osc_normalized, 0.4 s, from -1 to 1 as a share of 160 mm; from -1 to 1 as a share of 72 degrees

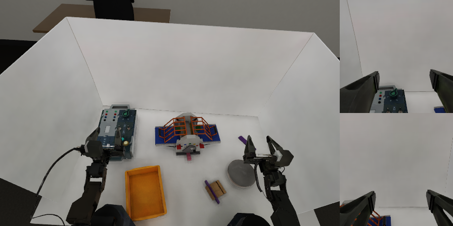R 290 -284 393, 100 3 4, 3 -100 -2, 66. L 283 300 402, 100 4 6, 4 -100 -2, 66. Camera -73 63 980, 62 1 -78, 5 -100 3

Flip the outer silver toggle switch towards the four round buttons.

[0.266, 0.073, -0.303, 0.001, 0.219, 0.020, -1.00, 0.270, 0.019, -0.291, -0.202, 0.240, 0.025, -1.00]
